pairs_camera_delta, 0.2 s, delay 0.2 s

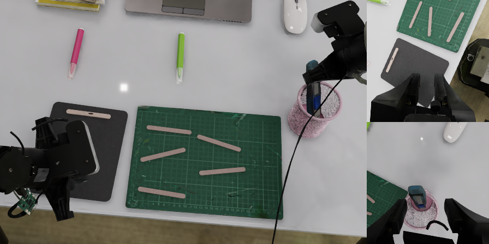R 266 -93 826, -16 12 98, 91 -37 20, 56. L -182 78 766, 28 10 96, 26 95 -17, 19. Camera 853, 4 -42 -91

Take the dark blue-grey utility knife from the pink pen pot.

R: position x=-4 y=-4 z=-14 rotation rx=-0.3 ry=-1.9 rz=-1.6 grip=-1 | L: position x=+73 y=+23 z=+47 rotation rx=-15.1 ry=+7.3 rz=+21.9 grip=-19
